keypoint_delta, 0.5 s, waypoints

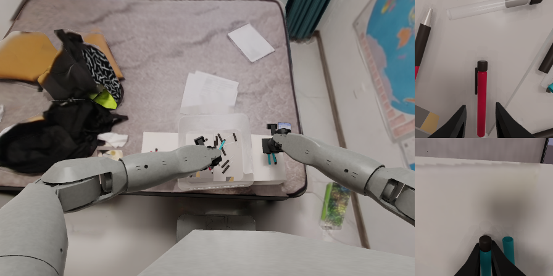R 299 954 318, 0 99 13, 100 0 1, 11. L -2 932 253, -8 98 19, 90 -1 44, 29. Base. Head 0 68. Camera 1094, 0 93 37, 100 0 0

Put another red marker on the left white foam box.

R488489497485500502510501503 L503518500475500489527499515
